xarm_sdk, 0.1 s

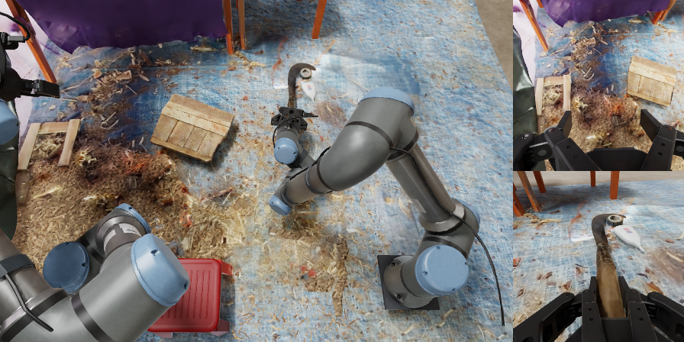R 623 -133 48, 84 -14 -52, -16 -99 0, 31. L 370 530 477, 48 -1 -88, -1 -100 1, 88. Camera -152 17 1143, 44 -2 -90, 1 -100 2
right.set_servo_cartesian([623.4, -133.3, 48.1, -180.0, -58.6, -9.4])
right.set_gripper_position(305)
left.set_servo_cartesian([369.6, 529.6, 476.7, 179.6, -28.6, -0.2])
left.set_gripper_position(850)

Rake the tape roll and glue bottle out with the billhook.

right.set_servo_cartesian([624.5, -129.1, 47.5, -179.9, -58.5, -9.5])
right.set_gripper_position(0)
